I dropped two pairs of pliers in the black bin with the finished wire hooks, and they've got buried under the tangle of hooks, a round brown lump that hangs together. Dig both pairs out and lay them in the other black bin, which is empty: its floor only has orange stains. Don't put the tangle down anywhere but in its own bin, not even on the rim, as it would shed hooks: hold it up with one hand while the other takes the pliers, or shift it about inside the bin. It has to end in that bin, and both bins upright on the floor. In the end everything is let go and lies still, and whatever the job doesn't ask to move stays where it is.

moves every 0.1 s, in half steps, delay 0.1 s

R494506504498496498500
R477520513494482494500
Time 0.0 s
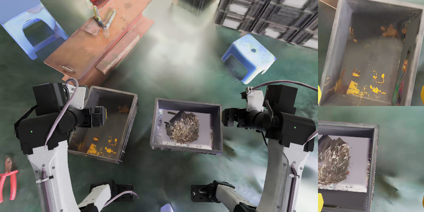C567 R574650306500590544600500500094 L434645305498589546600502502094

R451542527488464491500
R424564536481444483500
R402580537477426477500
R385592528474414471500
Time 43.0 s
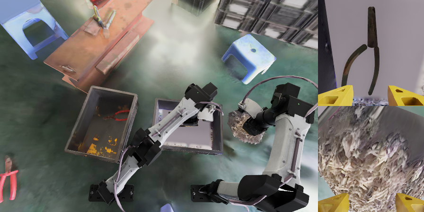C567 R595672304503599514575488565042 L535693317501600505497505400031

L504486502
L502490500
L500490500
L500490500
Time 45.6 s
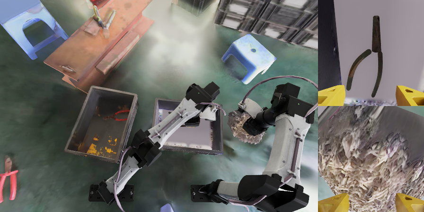C567 R595672304503599514575488565042 L539692318504600508497508400047

L514632491483498519500
L508620494487498515500
L506594498492498508500
L500582494494498508500
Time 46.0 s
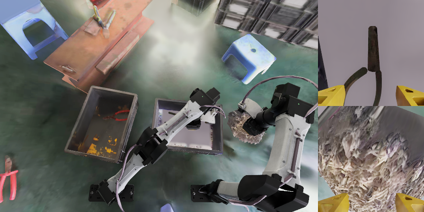C567 R595672304503599514575488565042 L541705318500600504497504400047

L493576490492498508500
L493568488492498508500
L493556488494500508500
L495552490494500506500
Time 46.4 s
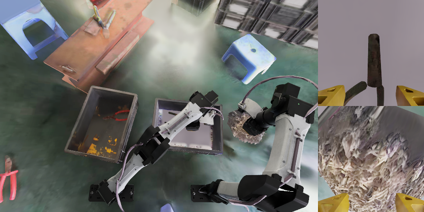C567 R595672304503599514575488565042 L541712318498600503497503400047

L493552490494500506500
L493550490494500506500
L493548490494500506500
L494542492494500506500
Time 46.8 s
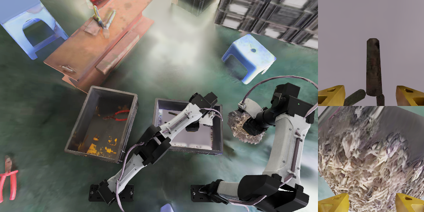C567 R595672304503599514575488565042 L541715318498600503497503400047

L493538490494500506500
L493536490494500506500
L493538490494500506500
L493538490494500506500
L493536490494500506500
L494532492496500506500
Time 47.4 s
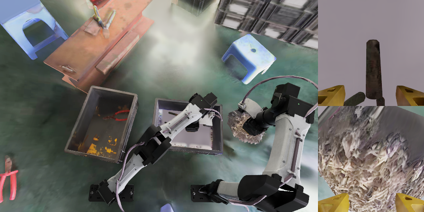C567 R595672304503599514575488565042 L541716317498600503497502400047

L496528494496498504500
L496524494
L496520496
L498514498
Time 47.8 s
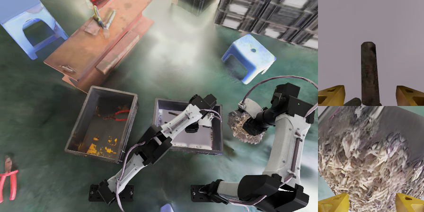C567 R595672304503599514575488565042 L540718317497600502498501400047

L500506500
L498506500
L498506500
L498506500
L498506500
L498506500
L498506500
L498506500
L498504500
L498504500
L498504500500500502460
L498506500500500502460
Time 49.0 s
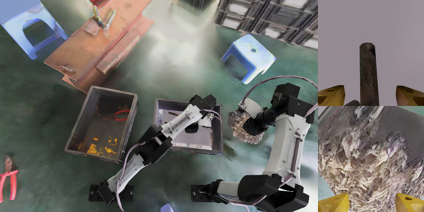C567 R595672304503599514575488565042 L540718317496600502498502400037

L498506498498502502474
L498504498498502502484
L498504498498502502484
L498504498498502502484
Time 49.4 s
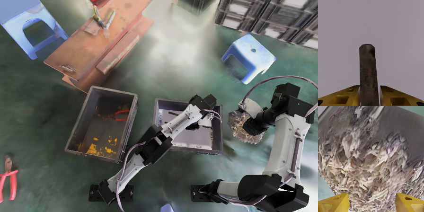C567 R595672304503599514575488565042 L540718317496600502498502400016

L498504498
L498504498
L498504498
L498504498
L498504498
L498504498
L498504498
L498504498
L498504498
L498504498
L498504498
L498504498
L498504498
L490476493
L483448485500500502490
L477420481
L479420483
L492392492507494490490
L506362506517490479490
L508336508521486475490
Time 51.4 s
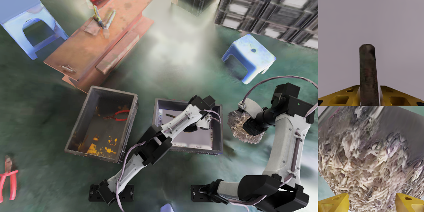C567 R595672304503599514575488565042 L536716313491600497500497400016

L511350509521488475490
L509378510517492479490
L506376508517490479490
L506358508519488477490
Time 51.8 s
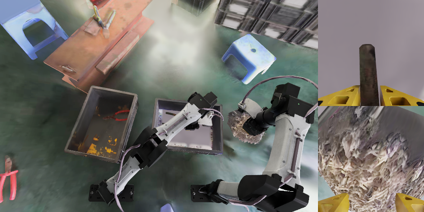C567 R595672304503599514575488565042 L537707313495600501505501400016

L509360510519490475490
L513338513525488471490
L511358509521490475490
L506378508519492477490
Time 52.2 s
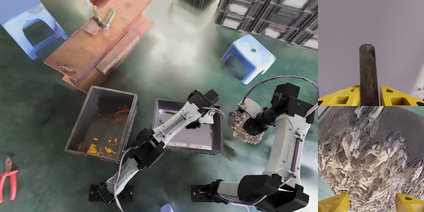C567 R595672304503599514575488565042 L537698314499600504510504401016

L484376507517488477490
L462362502517482477490
L448350499519478477490
L430368504517474479490
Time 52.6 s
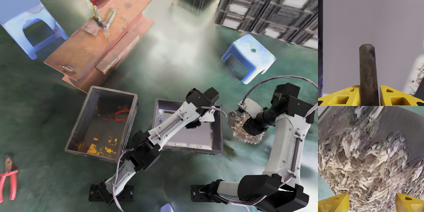C567 R595672304503599514575488565042 L534690313502600506516506401016

L416396504513474483490
L406420501507474490490
L432430501507482490490
R472500501500494500490 L434432501509482489490
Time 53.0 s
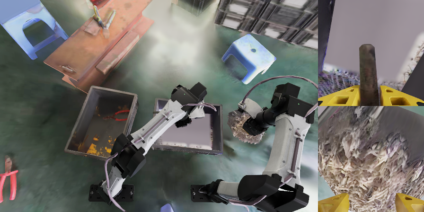C567 R595672304503599514575488565042 L520685313501600506529506404016

R444498501498490500490 L428432498509482489490
R420498500498484498490 L412430497509478489490
R438494495500490500490 L436428501511484487490
R439490489502492498490 L436430499511484487490
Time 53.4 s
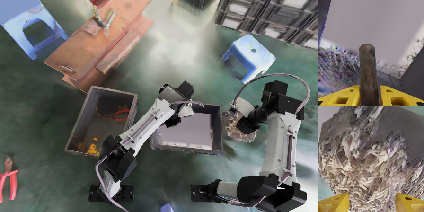C567 R585673306502599512568490572042 L509684313499600504538504408016

R435490487502492498490 L430438496511484489490
R421492488500490496490 L414440496509480489490
R441492489500494500490 L438438499511486489490
R445492487500494498490 L438438499511486489490
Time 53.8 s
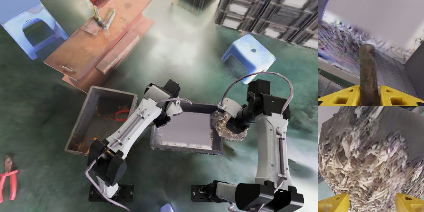C567 R574672306502599513562489577042 L497683312498600503547503412016

R439494485498494498490 L430444494510486491490
R425494486498490496490 L412446495510482493490
R441494487500494500490 L434444495512488493490
R445494487500494498490 L435444491512490493490
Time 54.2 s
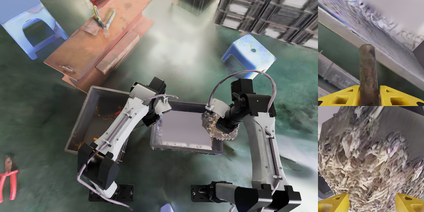C567 R564672306501599512556489582042 L486683312498600501555502417016

R441492487500494496490 L427448490510488493490
R425492488500490496490 L409448491510484495490
R447492489 L435448491512490495490
R450490495500496498490 L437450487510492495490
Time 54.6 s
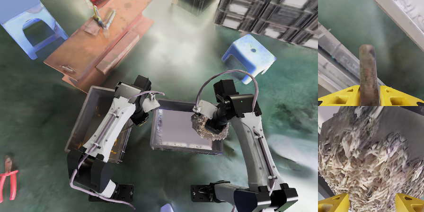C567 R552672305501599511550490586042 L474682312498600500563501422016

R444490497500494496490 L429452488510490497490
R428490500500488496490 L409454487508484498490
R446490507502494498490 L435452489510490497490
R458504506502496498490 L437452487510492499490
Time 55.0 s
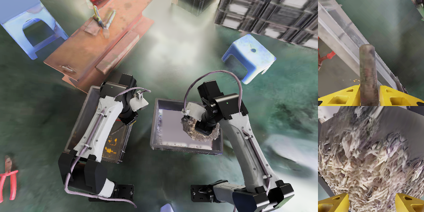C567 R542672304501599511543490590042 L463682312497600497570500429016

R460514506502496496490 L429454486510490499490
R448524507502494496490 L411454487510486499490
R462524506500496496490 L433454487512492499490
R484540501498500494490 L439468485510492501490
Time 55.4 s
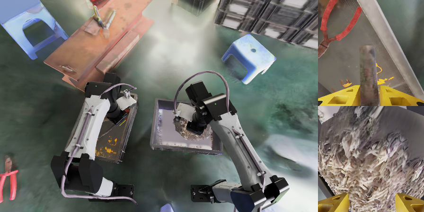C567 R534673305499599513539489591042 L451682311498600495576499435016

R500554498496504494490 L433480483508490504490
R502564496496502494490 L421488486508486504490
R504562494496502494490 L441508491512492503490
R504560494498502494490 L464528496514498503490
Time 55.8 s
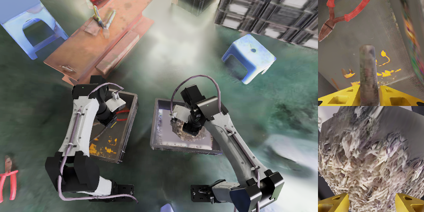C567 R534682305500599512540489591042 L441686310498600492581497442016

R504560492498502494490 L478540491512504503490
R504542492498502494490 L484512493512504503490
R506540492498500494490 L488512495512502503490
R504546496 L490522503514502503490
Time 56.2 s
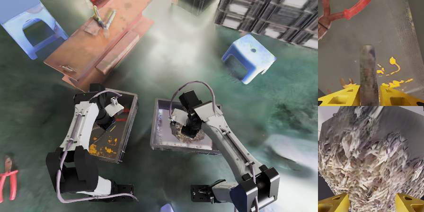C567 R534690305500599511540490591042 L440698308498600492581497441016

R504558496 L490538501512502503490
R508544492498500494490 L490518501510502503490
R508540492498500494490 L490518501508502502490
R506540494498500494490 L490520505508502502490
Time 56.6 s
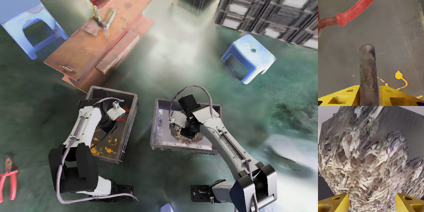C567 R534697305500599512540490591042 L440707308498600495581499441016

R506540496498500494490 L490524505506500502490
R506538492498500492490 L490518503
R506534492498500492490 L490508507506500502490
R506530494498500494490 L490500509508500502490
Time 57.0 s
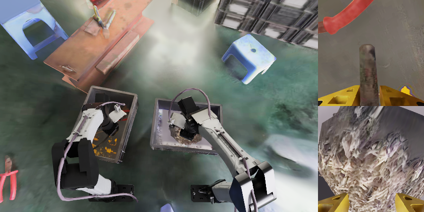C567 R533701305500599512540489591042 L440715307498600494580498441016

R508524494498502494490 L490494509508500502490
R508526496498502494490 L490492509508500502490
R508528494496502494490 L491492511508500502490
R508530496496502494490 L491494511508500502490
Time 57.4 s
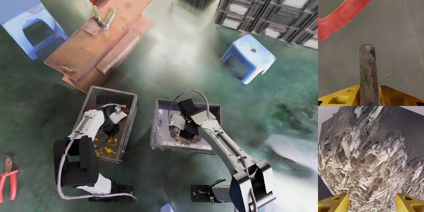C567 R533703305500599512540489591042 L440718307498600494580498441016

R508530494496502494490 L491494511508500502490
R508528494498502494490 L490494509506500502490
R510526493496502492490 L490494509506500502490
R512522491496502492490 L490494509506500502490
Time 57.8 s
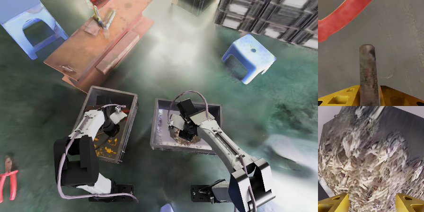C567 R533705305499599513540488591042 L440718307498600494580498441016

R512522491496502492490 L490494509506500502490
R512522491496502492490 L490494509506500502490
R514522491496502492490 L490494509506500502490
R514520491494502492490 L490494509506500502490
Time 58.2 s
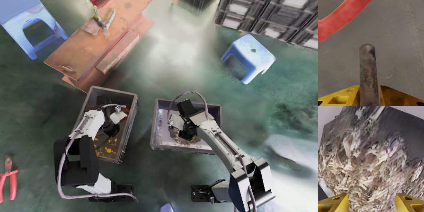C567 R532705305499599514539488591042 L440718307498600494580498441016

R512516491494502494490 L490494509506500502490
R512514491494502494490 L490494509506500502490
R512514491494502494490 L490494509506500502490
R512512491494502496490 L490494509506500502490
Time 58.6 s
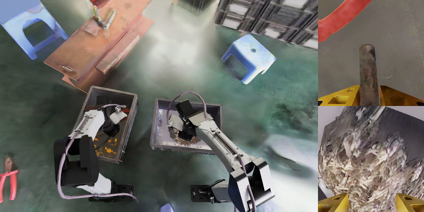C567 R532706305500599514538487592042 L440718307498600494580498441016

R512512493494504496490 L490494509506500502490
R512512491494504496490 L490494509506500502490
R512512493496504496490 L490494509506500502490
R512512491494504496490 L490494509506500502490
R512512491494504496490 L490494509506500502490
R512512493496504496490 L490494509506500502490
R512512491494504496490 L490494509506500502490
R512512491494504496519 L490494509506500502518
R512512493496504496519 L490494509506500502518
R512510493496504496517 L490494509506500504515
R498498496 L479496517509500510500
R498498496 L479496517509500510500
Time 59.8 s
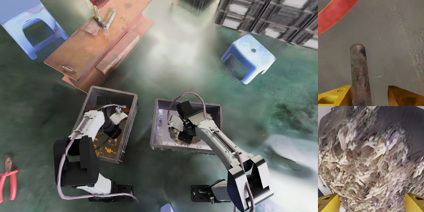C567 R534708304504599512540488591060 L441718306501600493580495441032

R494496498 L479496517509500510500
R494460500 L477458519509500510500
R494422504 L475420519509500510500
R489390515504498506500 L473384523511500509500
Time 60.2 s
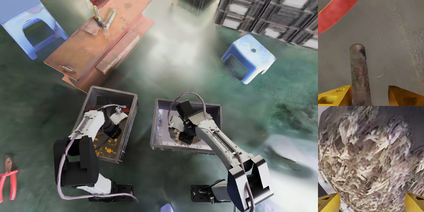C567 R536705301507600506540492591060 L440716305500600491580495441033

R480370533513498511500 L476360535516500507500
R482364533515498511500 L478346539522502505500
R482364531515496511500 L480342537524502505500
R481404525515496511500 L482364531524502505500
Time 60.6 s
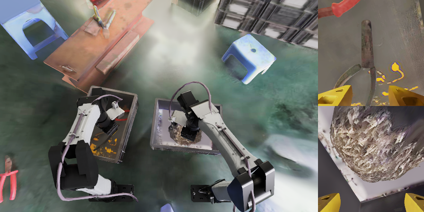C567 R536687304507600506541492591060 L439700307499599488581494441033

R483444519513496511500 L485392525522502505500
R486474509506496508500 L487412517520502503500
R488476507506496508500 L487422513518502503500
R486476507506496508500 L487426511518502503500
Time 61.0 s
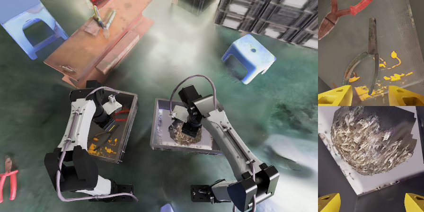C567 R535683306506599509541490591060 L438691309498600490581496441033

R486476509506496508500 L489430511518502503500
R488480507506496508500 L490432509516502503500
R492488502504496506500 L490432509516500503500
R494492498502496504500 L488434509516500503500
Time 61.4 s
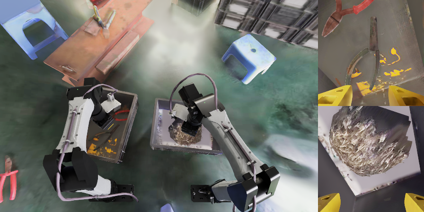C567 R535681307504599511541488591060 L438687309498600491580496441033

R494492496 L490442509516500503500
R496492498 L490448507516500503500
R496492500 L490452505514500503500
R498496500 L490454505514502503500
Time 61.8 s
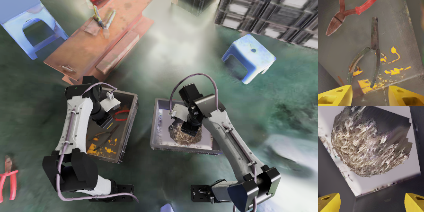C567 R534680307503599512540488591060 L438686310498600491581496441033

L490454505514502503500
L490454505514500503500
L492460502514500503500
L496470500512500501500
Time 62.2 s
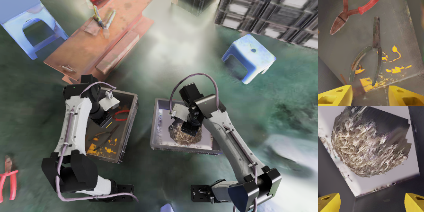C567 R534680307503599512540488591060 L437682310497600495581499441033

L498484500506502502500
L498496500
hold
hold
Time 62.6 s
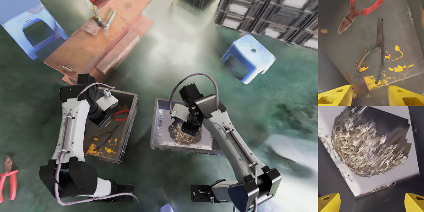C567 R534680307503599512540488591060 L436680310497600498580502440033

hold
hold
hold
hold
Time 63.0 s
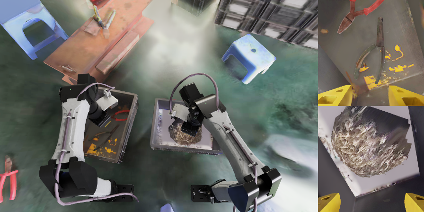C567 R534680307503599512540488591060 L436680310496600498580502440033

hold
hold
hold
hold
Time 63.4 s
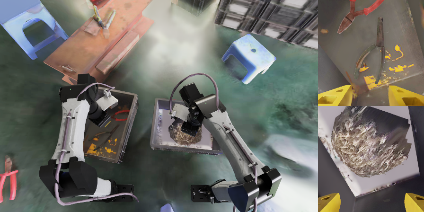C567 R534680307503599512540488591060 L436680310496600498580502440033

hold
hold
hold
hold
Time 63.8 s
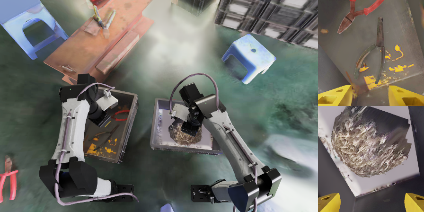C567 R534680307503599512540488591060 L436680310496600498580502440033

done
